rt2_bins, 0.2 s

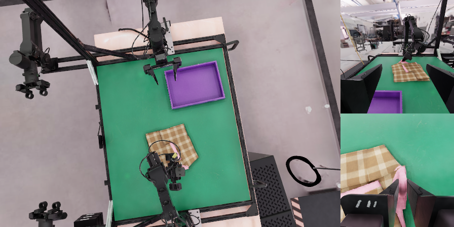R 21 -206 44, 57 -2 -82, -2 -100 2, 12. L 14 222 209, 9 -100 2, -100 -9 -3, 79. Camera 5 -56 1214, 0 12 -99, 99 -15 -1

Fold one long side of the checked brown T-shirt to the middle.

0 149 122 131 127 129 157 255 128 128 128 128 128 128 0
